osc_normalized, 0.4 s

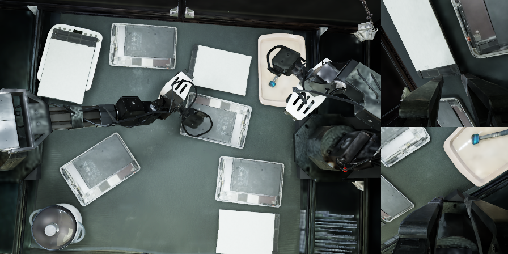R 125 -319 164, 0 -1 -100, 76 -65 0, 26. L 208 -44 21, 53 -43 -73, -54 49 -68, 23. Camera 6 -12 840, 7 -6 -100, 0 -100 6

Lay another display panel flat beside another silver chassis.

[0.000, 0.000, 0.000, 0.000, 0.000, 0.000, 0.11, -0.018, 0.013, -0.004, 0.280, 0.328, -0.013, 0.26]
